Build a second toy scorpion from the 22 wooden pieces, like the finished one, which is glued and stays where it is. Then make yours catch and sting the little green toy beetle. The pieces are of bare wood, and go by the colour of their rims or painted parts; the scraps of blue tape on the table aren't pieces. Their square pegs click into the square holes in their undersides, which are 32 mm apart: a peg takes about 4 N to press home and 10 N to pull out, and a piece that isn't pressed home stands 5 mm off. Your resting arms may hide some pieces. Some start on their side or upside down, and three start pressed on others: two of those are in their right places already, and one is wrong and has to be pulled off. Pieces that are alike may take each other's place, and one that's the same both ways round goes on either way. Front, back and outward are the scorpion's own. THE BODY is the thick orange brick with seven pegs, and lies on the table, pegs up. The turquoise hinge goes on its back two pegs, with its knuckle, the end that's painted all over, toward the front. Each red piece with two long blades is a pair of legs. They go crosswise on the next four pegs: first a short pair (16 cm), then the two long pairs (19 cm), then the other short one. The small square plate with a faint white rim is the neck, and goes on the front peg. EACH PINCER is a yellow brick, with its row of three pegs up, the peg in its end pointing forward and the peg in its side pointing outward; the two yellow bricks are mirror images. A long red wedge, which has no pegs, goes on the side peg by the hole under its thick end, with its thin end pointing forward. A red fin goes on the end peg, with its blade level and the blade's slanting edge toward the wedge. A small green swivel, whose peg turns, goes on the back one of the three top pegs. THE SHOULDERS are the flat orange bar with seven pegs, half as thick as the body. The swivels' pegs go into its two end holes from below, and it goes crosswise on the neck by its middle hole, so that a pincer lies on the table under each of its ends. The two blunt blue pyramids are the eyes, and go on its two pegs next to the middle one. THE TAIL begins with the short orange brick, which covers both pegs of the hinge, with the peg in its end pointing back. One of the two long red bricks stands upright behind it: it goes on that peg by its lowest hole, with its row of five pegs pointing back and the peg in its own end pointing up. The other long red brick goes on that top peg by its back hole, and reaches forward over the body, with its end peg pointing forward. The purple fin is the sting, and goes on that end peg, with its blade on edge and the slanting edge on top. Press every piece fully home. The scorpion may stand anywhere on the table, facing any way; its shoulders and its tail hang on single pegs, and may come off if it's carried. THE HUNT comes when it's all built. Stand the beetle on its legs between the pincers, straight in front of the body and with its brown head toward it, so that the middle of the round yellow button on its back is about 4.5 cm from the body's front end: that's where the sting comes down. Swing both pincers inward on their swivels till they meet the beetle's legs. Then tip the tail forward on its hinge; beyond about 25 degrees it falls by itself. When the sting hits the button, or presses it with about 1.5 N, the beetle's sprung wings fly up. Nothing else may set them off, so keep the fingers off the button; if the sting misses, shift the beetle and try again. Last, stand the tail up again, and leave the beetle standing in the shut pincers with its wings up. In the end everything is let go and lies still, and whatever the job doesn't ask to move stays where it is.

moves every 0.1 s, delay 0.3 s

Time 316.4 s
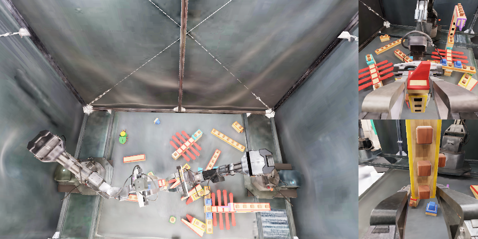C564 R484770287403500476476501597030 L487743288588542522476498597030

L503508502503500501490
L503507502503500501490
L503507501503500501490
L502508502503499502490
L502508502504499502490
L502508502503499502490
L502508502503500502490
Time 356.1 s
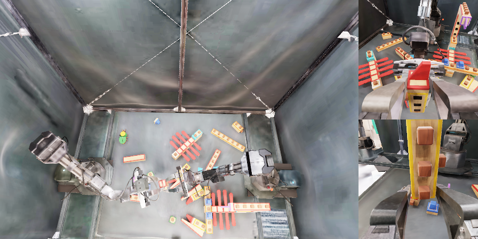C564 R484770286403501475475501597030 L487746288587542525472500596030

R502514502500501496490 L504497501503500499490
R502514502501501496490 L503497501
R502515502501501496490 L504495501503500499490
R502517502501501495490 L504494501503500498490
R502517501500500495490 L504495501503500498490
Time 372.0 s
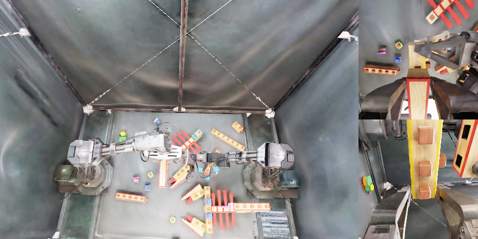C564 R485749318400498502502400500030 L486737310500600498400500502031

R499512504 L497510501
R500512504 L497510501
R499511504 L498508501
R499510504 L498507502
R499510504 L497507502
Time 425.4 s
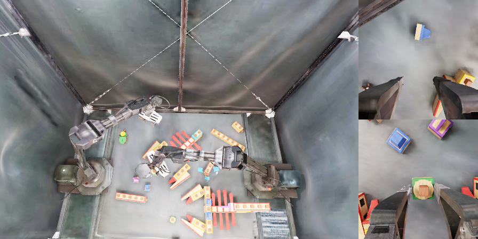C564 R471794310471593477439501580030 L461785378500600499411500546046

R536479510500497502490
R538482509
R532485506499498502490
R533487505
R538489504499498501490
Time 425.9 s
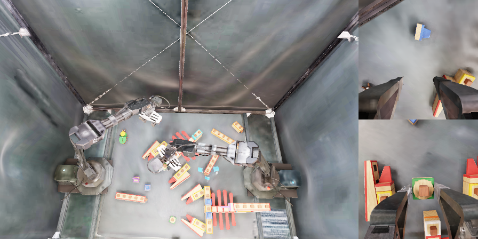C564 R486787315473593475435501576030 L461785378500600499411500546046

R529491503
R529491502500499501490
R533493501500499501490
R535496500500498501490
R534500501
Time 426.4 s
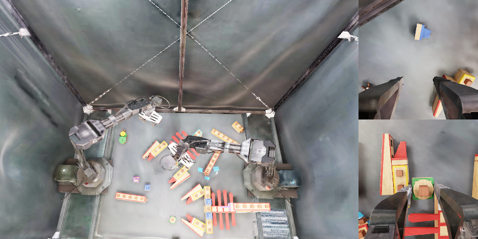C564 R500784317473593474433501574030 L461785378500600499411500546046

R521501501
R515508499499500501490
R512513499
R509511500
R506510500
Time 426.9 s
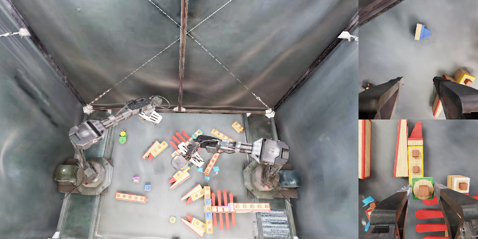C564 R512784317473593474431500572030 L461785378500600499411500546046

R504510501
R502510499
R502509500
R503511500
R503513499
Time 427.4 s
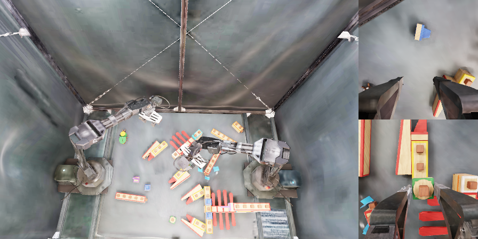C564 R514789317472592474431499572030 L461785378500600499411500546046

R503513499
R503513499
R503512499
R503510499
R503508499
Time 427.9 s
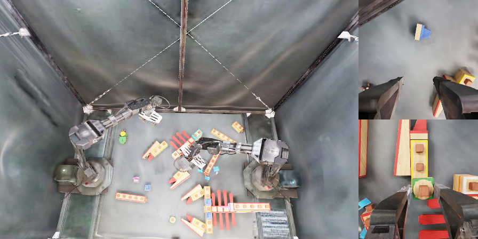C564 R514791317471592474431499572030 L461785378500600499411500546046

R504507499
R504506500
R503506500
R504506499
R503506499
R503506499
R503506500
R503506500
R503505500
R502504499
R502502500
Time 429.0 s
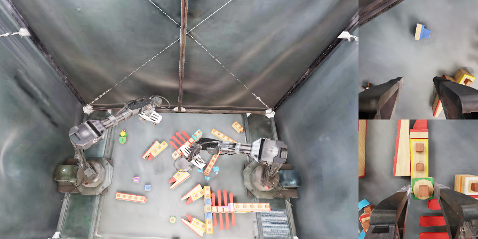C564 R514793317471592474431499572030 L461785378500600499411500546046

R502503499
R502502500
R503502499
R502502500
hold
hold
R501502500
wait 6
R501503499
R500504498
R500504497500499499490
R499504498
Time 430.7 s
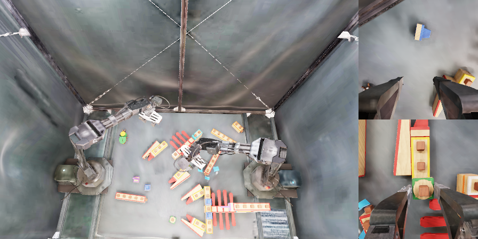C564 R515794317472592473431500572030 L461785378500600499411500546046

R499504498
R499503498
R500503498
R500502497500499500490
R500503497
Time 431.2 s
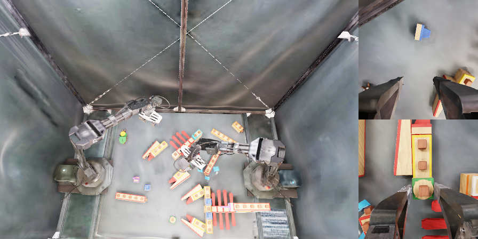C564 R515796317473592473431502573030 L461785378500600499411500546046

R501503497500499499490
R501505498
R501504498
R501502498
R501501498
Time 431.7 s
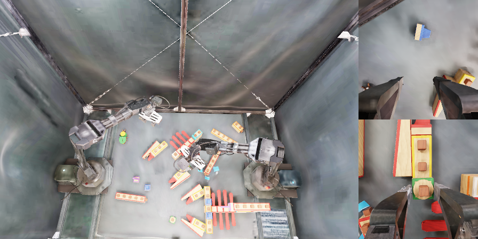C564 R515797317473592472431502573030 L461785378500600499411500546046

R500500498
R501501497
R500500498
R500500498
R500500498
R501501497
R500500498
R500500498
R500500498
R500500498
hold
hold
R500500498
R500500498
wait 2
R501501499500499499490
R501503498
R502505498499499499490
R503507498498499498490
R503510498499499497490
R503511497500499495490
R503511496502499496490
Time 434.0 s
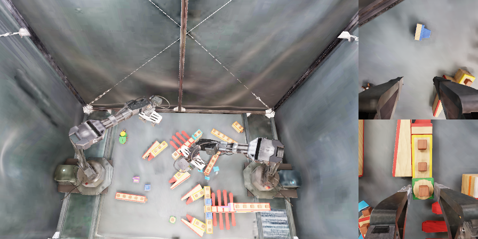C564 R515797317474592472431502572030 L461785378500600499411500546046

R503512495503499498490
R505512496501499500490
R506510498499499501490
R506508498
R506508500498500497490
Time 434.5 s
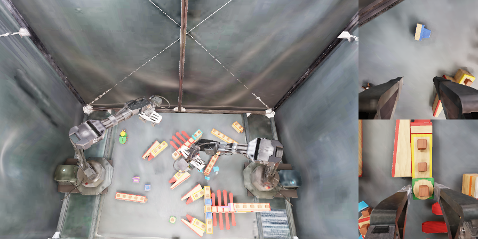C564 R515798317475593474431502573030 L461785378500600499411500546046

R505508499499500496490
R504508498499500496490
R503508498499500497490
R504508498499500497490
R505508498499500497490
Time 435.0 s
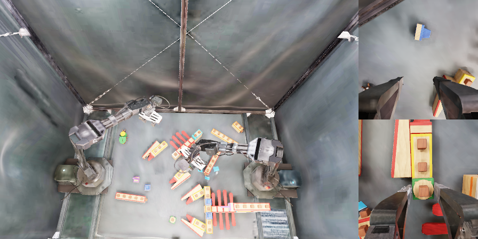C564 R515799317473592473430501572030 L461785378500600499411500546046

R505508498499500497490
R504508499499500497490
R505508499499500497490
R504508498499500497490
R504507499
R504508498
R504508498499500497490
R505508498499500497490
R504508498
R503506499
R502505501500501498490
R501503500
R500501500500501499490
R500502500500500499519
R500502500499501499519
R500502499499500499516
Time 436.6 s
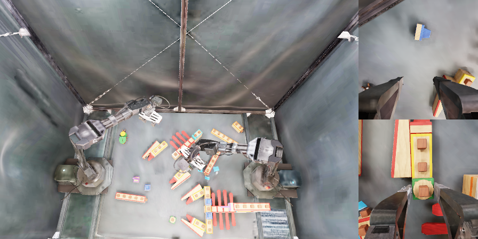C564 R515799317474593473430502572030 L461785378500600499411500546046

hold
R498498500
R497498500
R497498500
R497492500
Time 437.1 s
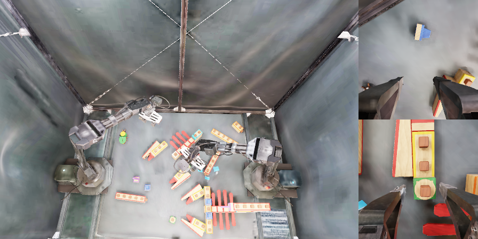C564 R516800317476593472430503571047 L461785378500600499411500546046

R497488501
R496477501
R495467502501502503500
R502458505501502504500
R510455507501502504500
R510464507501502504500
R519473509501504503500
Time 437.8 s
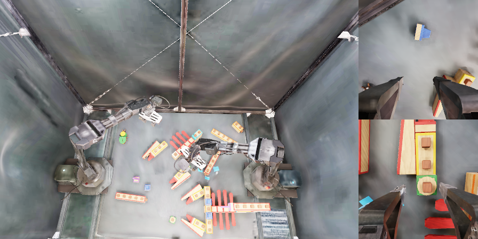C564 R517795316477593472430505571047 L461785378500600499411500546046

R527475509500505502500
R530477509500504502500
R533479508500504502500
R536481505500504502500
R530484504500504502500
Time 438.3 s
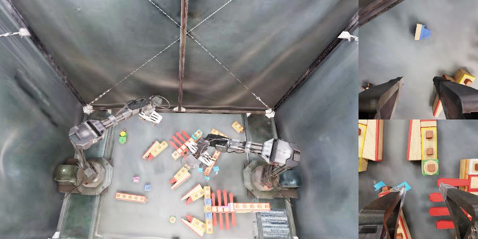C564 R525783318474593473431502573047 L461785378500600499411500546046

R531488502500504501500
R536490500500504500500
R527493501500503500500
R526495500500503501500
R529498498500503501500
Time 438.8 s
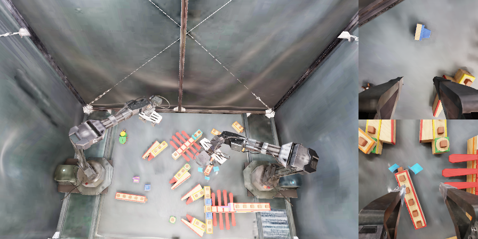C564 R540776320472592475435501576047 L461785378500600499411500546046

R530503497500503500500
R528508497499504500500
R519515497
R511518499
R504519500
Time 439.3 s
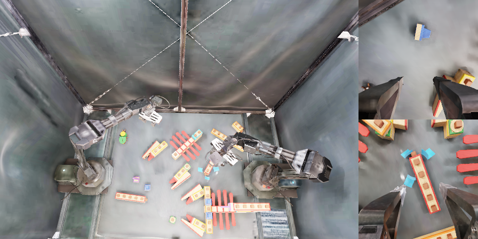C564 R553775319471593476437500578047 L461785378500600499411500546046

R501517501
R500514501
R499512500
R499507501 L504501497500502500500
R499504500 L508501494500504500500
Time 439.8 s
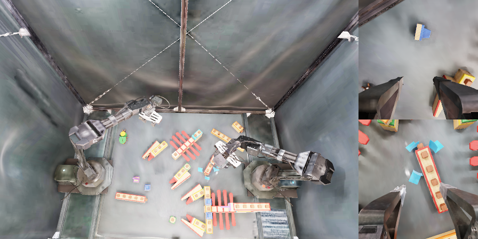C564 R557783318470592477438499579047 L461785378500600499411500546046

R499503500 L515501488500506500500
R500503501 L522501482500509500500
R500503500 L527501476500512500500
R499502500 L531500472500514500500
R499503500 L524500479500510500500
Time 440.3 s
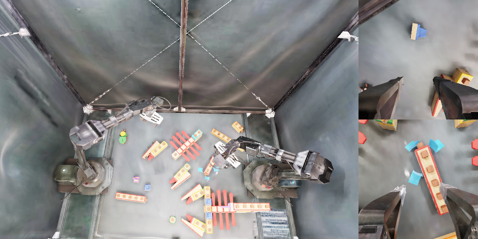C564 R557784318470592477438499579047 L464785377500600499413500549046

R499502501 L523501477500510501500
L524501474500511501500
R499502500 L527500471500513500500
L528500466500514500506
R499502501 L526501465499514500506
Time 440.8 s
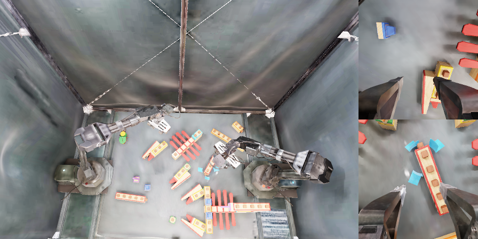C564 R557784318470592477438499579047 L475786367500600499421500562046

L526501464499514500500
L518500475500510500500
L516500475500509500500
L517500470500511500500
L521500463500513500500
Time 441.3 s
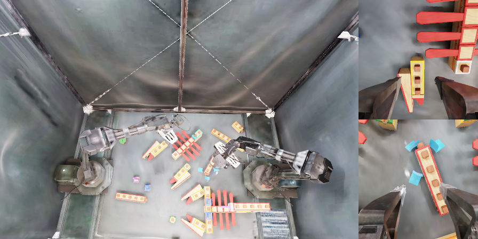C564 R557784318470592476439500579047 L487786352499600499435501576052

L515500471500510501500
L514500471500510500505
L514500469500511500505
L517500463500513500500
L513499471500510500500
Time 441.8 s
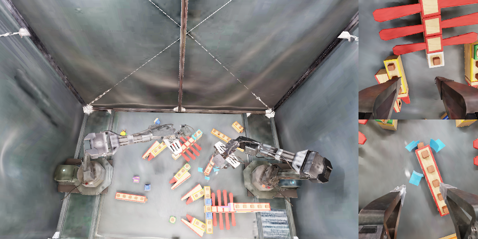C564 R557785318470592476439501579047 L493786341499600499445501584053

L511500470500510500500
L511499468500510500500
L512500460500512500500
L509500468500510500500
L508499468500510500500
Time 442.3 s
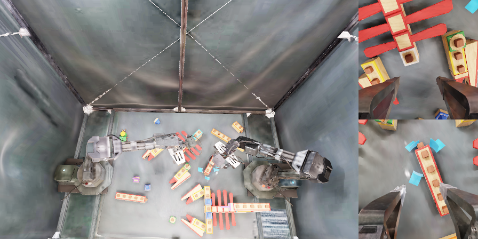C564 R557785318470592476439501579047 L498787329499600499458501591056

L507500467500511500500
L508500460500513500500
L506499468500510500500
L505500468500509500500
L504500466500510500500
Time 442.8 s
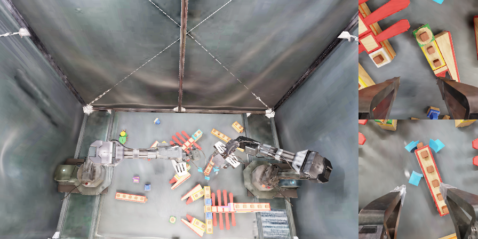C564 R557785318470592476439501579047 L503787314499600499473501596056

L504500459500512500500
L502499468500510500500
L501500467500510500500
L501499466500510500500
L501500460500512500500
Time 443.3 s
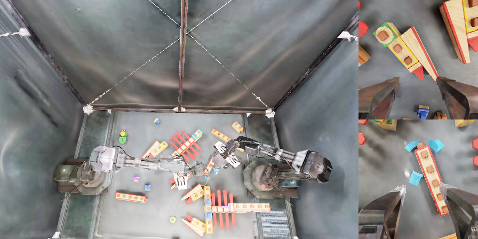C564 R557785318470592476439501579047 L505788300498600499486500599056

L498501453500513500500
L497500453500513500500
L497499459500512500500
L495499461500512500500
L493499459500512500500
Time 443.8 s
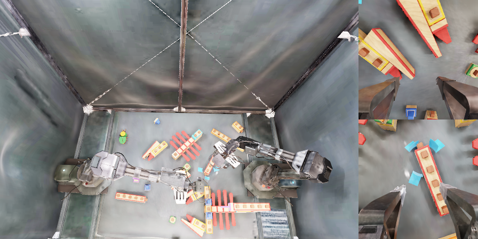C564 R557784318470592476439501579047 L505789285498600500501500600056

L494499466500510500500
L493499464500510500500
L492500463500511500500
L490502461500511500500
L489505462500511500500
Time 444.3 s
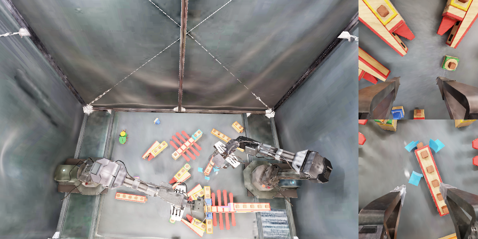C564 R557784318470592476439501579047 L503789269498600500516500599056

L492503475500508500500
L494506481500506499500
L496509485499505499500
L497508489500504499500
L494512492
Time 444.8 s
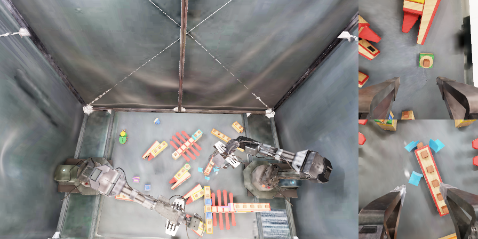C564 R557784318470592476439501579047 L499791255497600501529500596056

L495513496
L496514498
L496510498
L496508499
L496509498
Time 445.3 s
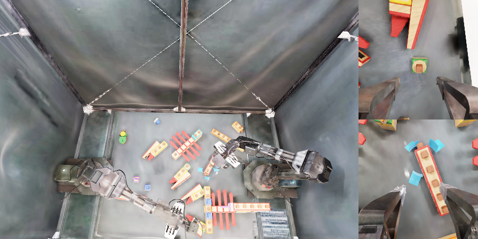C564 R557784318470592476439501579047 L499795251499600500532500595056

L497510499
L497507499
L496506500
L496506499
L496505500
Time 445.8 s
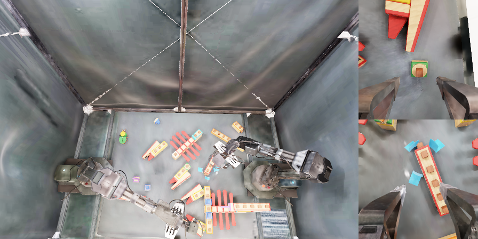C564 R557784318470592476439501579047 L499799251499600500532500595056

L496504500
L496502499
L496502500
L495501499
L496501499
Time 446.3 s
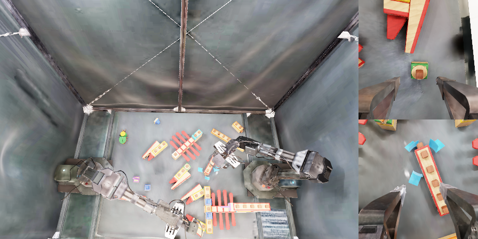C564 R557784318470592476439501579047 L499800251499600500532500595056

L497500499
L498499499
L497500499
L498500499
L498500499
L498500499
L498499499
L498500499
L498500499
L498499499
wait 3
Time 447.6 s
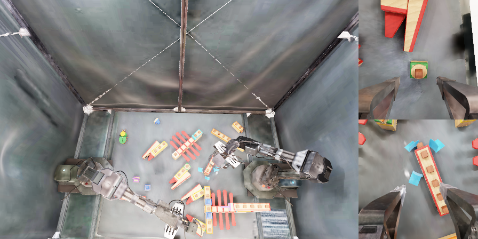C564 R557784318470592476439501579047 L498801251498600501533500594056

L500498500
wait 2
L500502500
L500506500
L500511500499501500500
L499515501
L500515501
L499515501
L500512501
L500510501
L499507502500500501460
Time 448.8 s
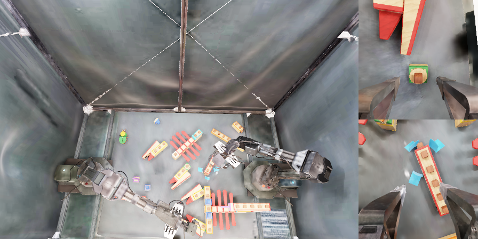C564 R557784318470592476439501579047 L498805251499600500534500594056

L499504501500500501460
L500503501500499501460
L500503502500499500470
L500502501500499500470
L500503502500499501470
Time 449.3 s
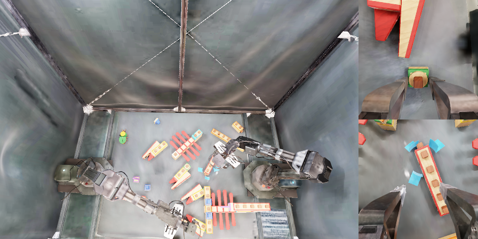C564 R557784318470592476439501579047 L498807251499600500535500594030

R499500500499501500500 L500498502
R497499501498502501500 L500493502
R494498503496505501500 L500483502
R492497505494507501500 L502473501
R488496506492509501500 L507461505499498498490
R486496507491510502500 L510453510499496497490
R490497505493507501500 L510462511499496497490
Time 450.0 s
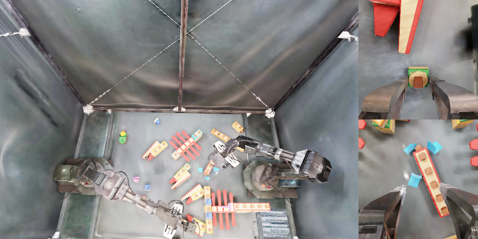C564 R555784319468591475442502581047 L497806252496600501535500594030

R489496507493507502500 L512468520499493497490
R487495508492508502500 L513471530499490498490
R486495510491510502500 L515469536499488498490
R485494511491511503500 L515472540499487497490
R485494512491511503500 L513477541499487497490
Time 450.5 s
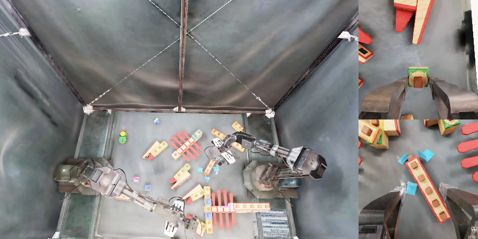C564 R550782322462587469452510587047 L498795255496600501531500595030

R484493513491511504500 L512480542499487498490
R489495509493507503500 L507486530499491499490
R489495510493507503500 L505489532500490499490
R488494512492508503500 L504489535499489498490
R486492516491510504500 L504490542499487498490
